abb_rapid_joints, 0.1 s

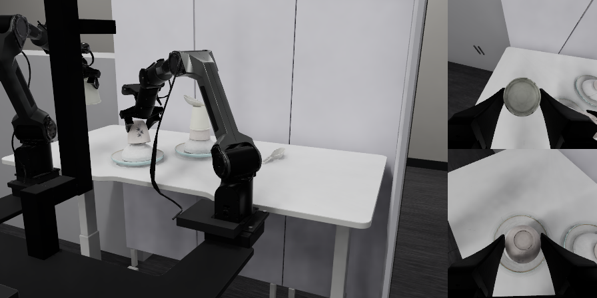R joints 59 128 -104 -1 34 -1, 311 188 117, 32 53 -78, 85 -52 -1, 64. L joints 18 64 -44 -7 25 10, 318 394 245, 74 19 -64, 23 -97 -3, 58. Camera -818 -645 426, 88 40 -27, 42 -91 1
T_ROB_R: MoveAbsJ [58.7,128.1,-103.6,-0.6,33.9,-0.6], vmax, fine, tool0;
T_ROB_R: g_MoveTo 64.4;
T_ROB_L: MoveAbsJ [18.0,63.9,-44.4,-7.5,25.4,10.1], vmax, fine, tool0;
T_ROB_L: g_MoveTo 58.2;

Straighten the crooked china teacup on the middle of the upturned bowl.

T_ROB_R: MoveAbsJ [59.3,121.4,-90.7,-3.9,18.2,3.4], vmax, fine, tool0;
T_ROB_R: g_MoveTo 45.9;
T_ROB_L: g_MoveTo 55.9;
